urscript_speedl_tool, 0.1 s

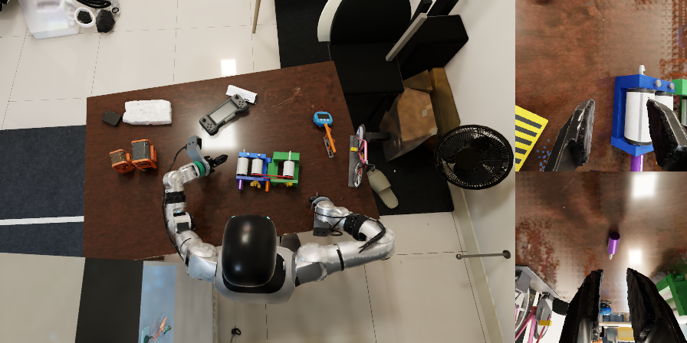R 210 1031 227, 6 89 45, -99 1 13, 20. L -150 997 376, 56 61 56, 77 -63 -9, 49. Camera 1078, -1 95 31, 100 1 0

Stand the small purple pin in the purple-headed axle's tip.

speedl(in_tool([0.000, 0.000, 0.000, 0.00, 0.00, 0.00]), a=5) # right
rq_move(190) # right
speedl(in_tool([0.000, 0.000, 0.000, 0.00, 0.00, 0.00]), a=5) # left
rq_move(95) # left
